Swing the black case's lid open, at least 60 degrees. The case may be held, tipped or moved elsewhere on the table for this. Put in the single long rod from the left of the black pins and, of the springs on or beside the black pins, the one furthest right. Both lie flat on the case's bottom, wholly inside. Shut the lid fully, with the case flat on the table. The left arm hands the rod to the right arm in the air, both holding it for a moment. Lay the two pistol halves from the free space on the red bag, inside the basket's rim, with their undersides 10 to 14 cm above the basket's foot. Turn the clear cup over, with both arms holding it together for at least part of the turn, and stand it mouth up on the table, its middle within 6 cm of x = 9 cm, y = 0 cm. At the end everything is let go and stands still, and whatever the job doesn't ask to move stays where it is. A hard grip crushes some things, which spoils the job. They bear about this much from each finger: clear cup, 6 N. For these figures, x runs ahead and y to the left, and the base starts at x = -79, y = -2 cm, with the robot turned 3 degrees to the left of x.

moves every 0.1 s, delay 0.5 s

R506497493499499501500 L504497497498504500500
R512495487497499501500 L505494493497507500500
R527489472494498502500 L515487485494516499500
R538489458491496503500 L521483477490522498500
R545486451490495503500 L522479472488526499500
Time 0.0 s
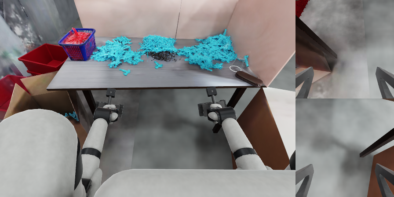C546 R585654386513564575597478502089e574602267 L447656385489566574598520497089e454602268

R543485450489495503500 L521474473488527500500
R540481451489495503500 L525464472489527500500
R539479452489495503500 L528455472490526499500
R538476453491495503500 L526456475491523499500
R536474454491495503500 L520462478492519500500
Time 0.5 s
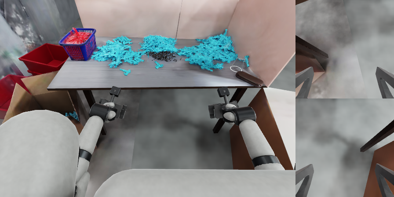C546 R595647375506570571598483508089e583600259 L457650379510574567594515470089e444599265

R534473454491495503500 L510473485495513501500
R532471455491495503500 L506481491497508501500
R528475460492496502500 L500492495498503501500
R523479464492496502500 L499497497
R515488474494497502500 L497500498
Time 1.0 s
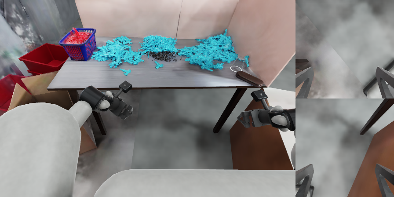C546 R617634352496581559598492517089e600592243 L473633364538583541571502430089e427585266

R509496482496499502500 L497500498
R502499492 L498500498
R500502496 L498500498
L498499499
hold
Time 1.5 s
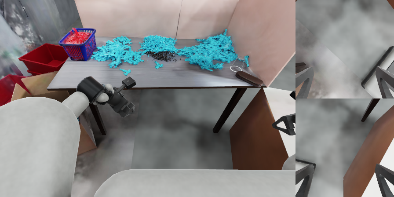C546 R634619333490587549597497524089e609580231 L476627361541584535564500423089e423579269

hold
hold
R499493499e501492500 L500493500e500493500
R499486500e501485500 L500486500e500486500
R502483500e499481501 L498480503e501481499
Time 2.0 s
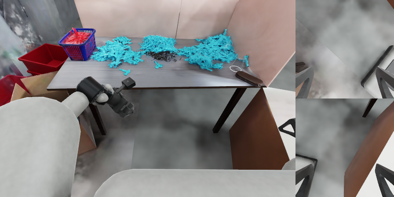C546 R635619330488588546597500525089e610578229 L476627361541585534564499423089e422578269

R502484499e496480501 L497480505e504478498
R502480499e495477501 L497479503e504476497
R501479500e496476501 L498477503e504475497
R501480500e495477501 L497480503e505477496
R503478500e494476501 L497478503e505475496
R500478500e495475501 L499478502e504475497
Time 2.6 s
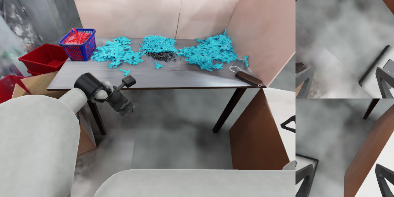C546 R639615324488588547597500524089e614576224 L481624356543585531562498421089e424576267

R500476501e497475501 L500478502e504477497
R501478502e496477502 L498479503e504478497
R503478501e495476501 L498478503e504476497
R500483500e496481501 L500484501e504481497
R501491501e495489501 L499492502e505489497
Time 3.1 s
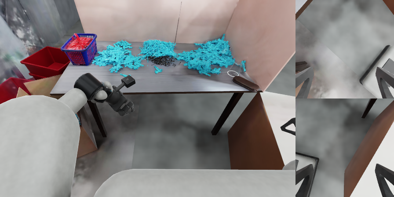C546 R641617330488588546597501525089e617577231 L482625362542585533563499423089e427577271

R501495500e496493501 L498495503e504493497
R499497501e497496501 L501498502e504498498
R499498501e497497501 Le503499497
Re497498501 Le503499497
hold
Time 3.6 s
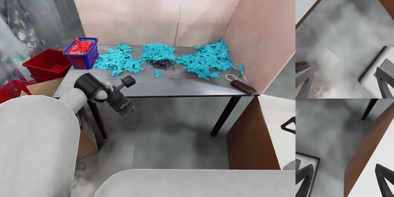C546 R632622327488588546597500525089e608582227 L473630358542585533563499422089e418582268

R500498501
R500498501
R500498501
hold
B505500499
B510501499
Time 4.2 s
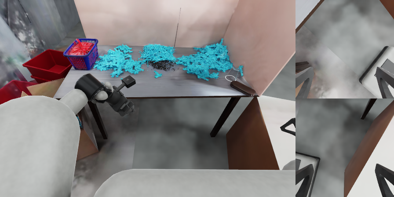C545 R644618330489588546597500524089e618577231 L484625363542585533563500422089e429578273

B515501500
B518501500
B519502500
B519502500
B519502500
B519502500
B519502500
B519502500
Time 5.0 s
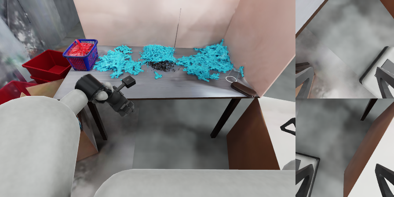C546 R637617331488588546597500525089e613577230 L478625361541585534564500423089e424577270

B519502500
B519502500
B519502500
B519503500
B519503500
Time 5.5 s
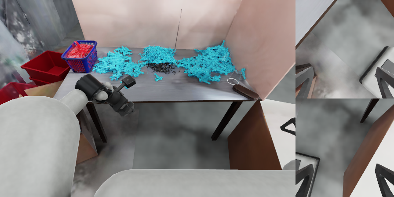C546 R640617331489588546597500524089e614577231 L480625363541585533563500423089e425577271

B519503500
B519502500
B519502500
B519502500
B519502500
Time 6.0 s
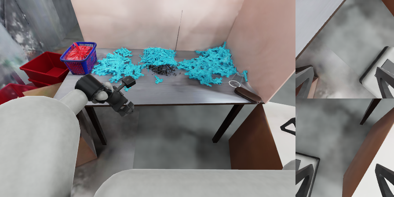C545 R639617329489588546597500524089e613577229 L479625362542585533563500422089e424577271

B520502500
B520502500
B520502500
B519502500
B519502500
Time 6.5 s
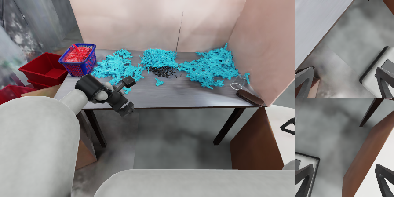C547 R636618328488588546597500525089e611578228 L477626360541585534564500423089e422578268

B519502500
B519503500
B519503500
B519503500
B519502500
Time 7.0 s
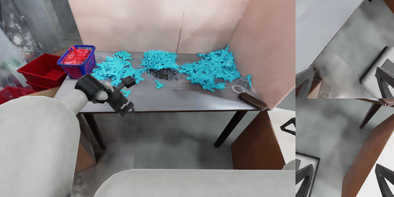C546 R636619328489588546597500524089e610579229 L477627361542585533563500422089e421579271

B519502500
B519502500
B519502500
B519502500
B519502500
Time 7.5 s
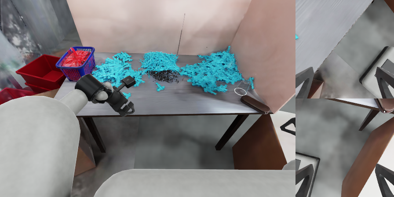C545 R637616329489588546597500524089e612576229 L478624361541585533563500423089e423576270

B519502500
B519502500
B519502500
B519502500
B519503500
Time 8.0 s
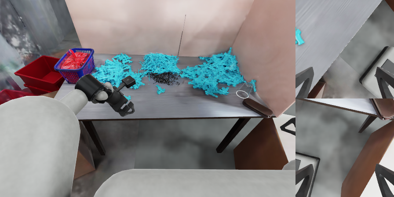C546 R636618331488588546597500525089e612578231 L476626362541585534564500423089e422578270

B519503500
B519503500
B519502500
B519502500
B519502500
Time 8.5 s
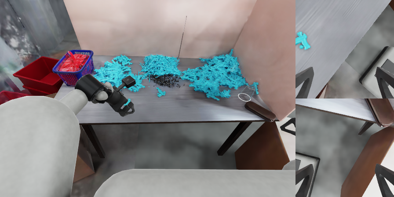C547 R641620328488588546597500525089e616580228 L481628359541585534564500423089e427580268

B519502500
B519502500
B519502500
B519502500
B519502500
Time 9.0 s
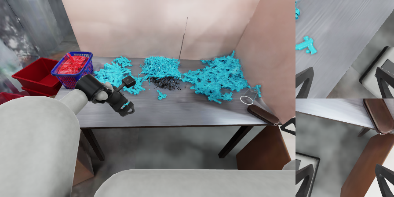C546 R636618328488588546597500525089e611578228 L477626360541585534563500423089e422578268

B519502500
B519502500
B519503500
B519503500
B519503500
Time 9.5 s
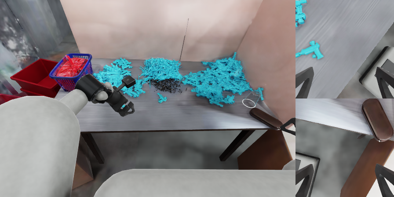C546 R637618327488588546597500524089e612578227 L478626359541585534563500423089e423578268

B520502500
B520502500
B520502500
B519502500
B519502500
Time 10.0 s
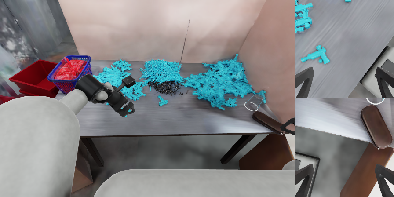C546 R635618329489588546597500524089e610578229 L476626362542585533563500422089e421578271

B519502500
B519502500
B519502500
B519502500
B519502500
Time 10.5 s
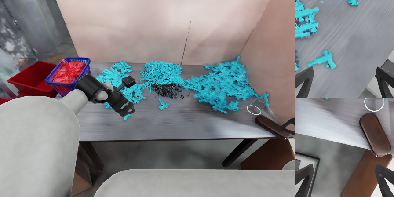C546 R638621328488588546597500525089e614581228 L478629359541585534564500423089e424581267

B519503500
B519503500
B519503500
B519502500
B519502500
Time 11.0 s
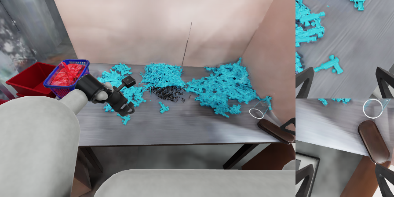C546 R634621329488588546597500525089e610581229 L474629359541585534564500423089e420581268

B519502500
B519502500
B519502500
B519502500
B519502500
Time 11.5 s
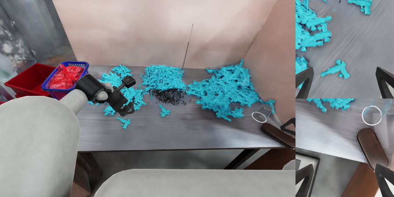C545 R637618333488588546597500526089e613577233 L477626363541585534564500423089e423578271

B519502500
B519502500
B519503500
B519503500
B519503500
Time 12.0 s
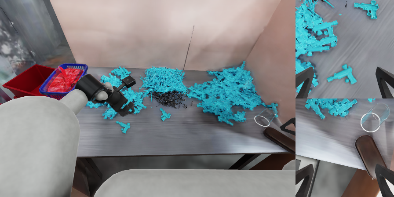C546 R639619327488588546597500525089e614579227 L479627359541585534564500423089e425579267

B519502500
B519502500
B519502500
B519502500
B519502500
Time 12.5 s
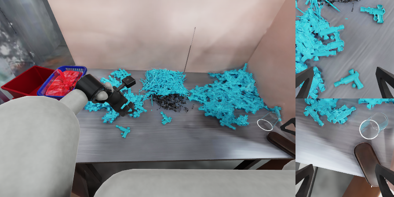C546 R633614328488588546597500525089e609574228 L474622359541585534564500423089e419574268

B519502500
B519502500
B514502500
B510502500
B505501500
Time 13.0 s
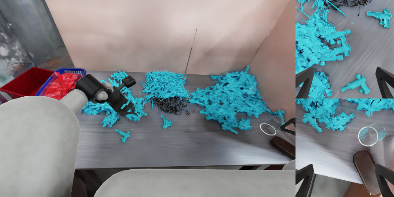C546 R637619329488588546597500525089e613579228 L477627359541585534564500423089e423580268

hold
hold
hold
L508503496
L516506493500501500500
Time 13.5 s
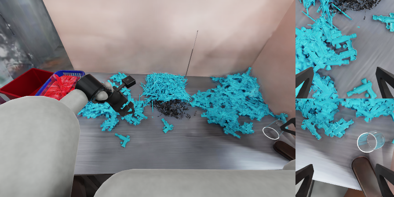C546 R637618328489588546597500524089e612578228 L478626360542585533563500422089e423578269

L534516484500502500483
L547521478500503500483
L557523474500503499479
L556523476500502500488
L552519479501502499480
L546517481501502499487
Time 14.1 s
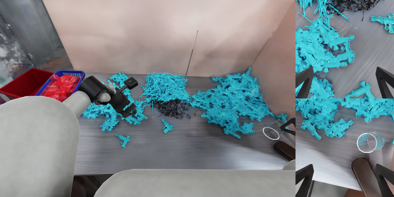C546 R637618328489588546597500524089e612578228 L482628358541585533563500422085e425580269

L528514488500501501494e515508502
L518507493e509503503
L507501498
L502498501
hold
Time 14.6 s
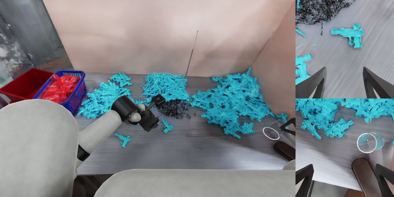C546 R637618328489588546597500524089e612578228 L510639345545584531557500418048e436590268

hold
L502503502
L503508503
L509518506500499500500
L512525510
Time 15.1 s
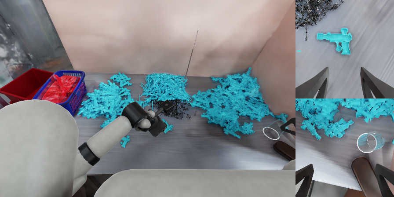C546 R637618328489588546597500524089e612578228 L516643343544584531557500418045e441593269

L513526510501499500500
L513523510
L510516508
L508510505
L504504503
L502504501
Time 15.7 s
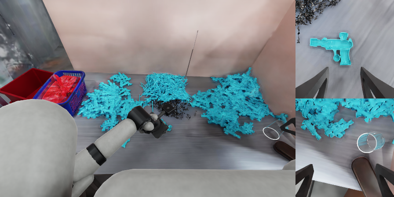C546 R637618328489588546597500524089e612578228 L519652345543585530558499419045e445595270

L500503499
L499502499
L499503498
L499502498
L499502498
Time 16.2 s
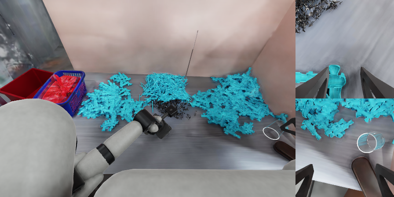C546 R637618328489588546597500524089e612578228 L523657349544584532559500419045e450597272

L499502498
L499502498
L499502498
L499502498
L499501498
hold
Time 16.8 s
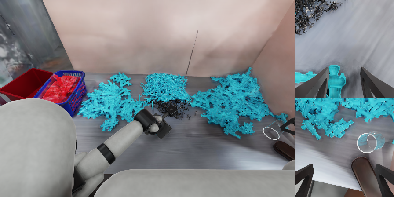C546 R637618328489588546597500524089e612578228 L523658349544584532558500419045e450597272

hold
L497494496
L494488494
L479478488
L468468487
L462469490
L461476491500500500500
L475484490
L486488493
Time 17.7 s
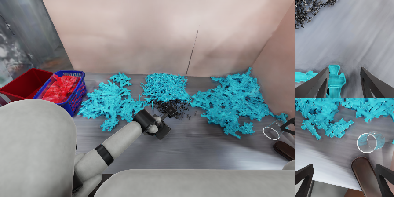C546 R637618328489588546597500524089e612578228 L521656346543585530558500419045e447596270

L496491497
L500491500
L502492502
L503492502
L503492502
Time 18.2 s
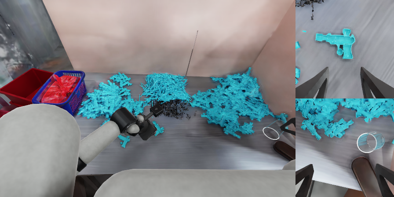C546 R637618328489588546597500524089e612578228 L505647341542585531559500419045e434591264

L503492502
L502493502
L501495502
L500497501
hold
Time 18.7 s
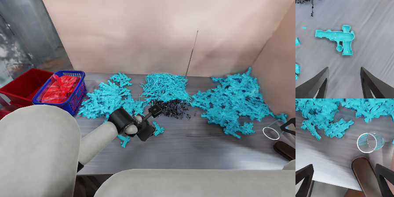C546 R637618328489588546597500524089e612578228 L504647340542585530559500419045e432590263

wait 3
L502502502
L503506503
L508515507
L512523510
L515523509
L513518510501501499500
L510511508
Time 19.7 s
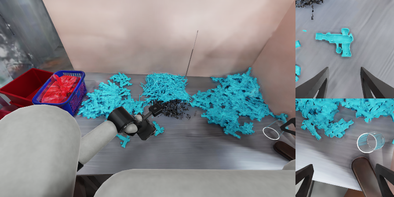C546 R637618328489588546597500524089e612578228 L505646340544585530558499419045e433590263

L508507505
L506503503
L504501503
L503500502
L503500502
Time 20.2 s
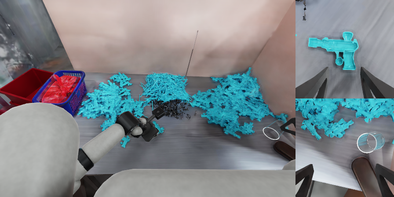C546 R637618328489588546597500524089e612578228 L509656344544585530558499419045e438593266

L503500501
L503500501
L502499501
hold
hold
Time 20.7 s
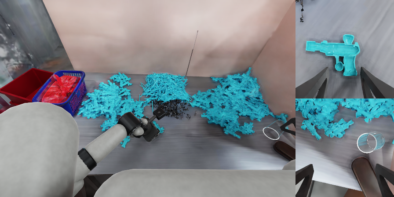C546 R637618328489588546597500524089e612578228 L510658345544585530558499419045e440594266

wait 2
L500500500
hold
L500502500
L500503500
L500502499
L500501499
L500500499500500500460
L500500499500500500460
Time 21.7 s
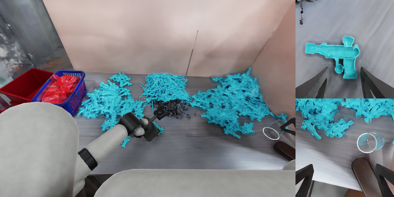C546 R637618328489588546597500524089e612578228 L510658345544584531558499419045e440594267

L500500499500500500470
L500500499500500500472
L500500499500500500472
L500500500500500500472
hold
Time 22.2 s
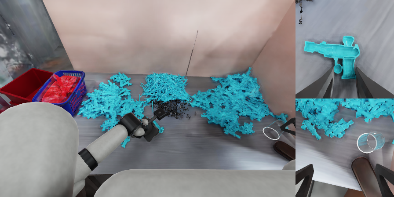C546 R637618328489588546597500524089e612578228 L510659345544584531558500418030e440594267

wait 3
L498494500
L497488500
L490477502
L485468503
L467464511501493501490
L455465513502487500490
L445474512503483500490
L443484507501481500490
L441486508501481500490
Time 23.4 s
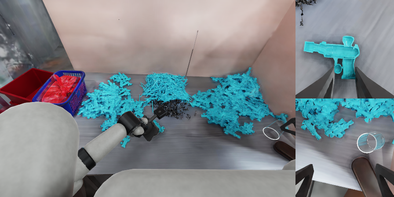C546 R637618328489588546597500524089e612578228 L509654345545584530557499418029e438593266

L444482510502481500490
L443482510502481500490
L445482511502481499490e501503492
L446481512502480498490e502503497
L445480513502480499490
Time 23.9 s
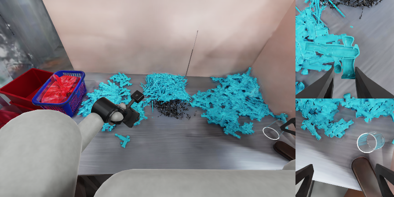C546 R637618328489588546597500524089e612578228 L485638354536582545577501436029e432592260

L443482513502481499490
L445480514503482498490
L443477516503481499490
L443476516503480499490
L444477516504480499490
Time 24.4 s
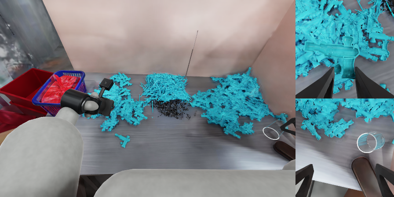C546 R637618328489588546597500524089e612578228 L455628362519579559594503466029e432594256

L442479516504479499490
L441485516503482499490
L439489517502486500490e488478522
L438496517502489501490e482473519
L437501516502491501490
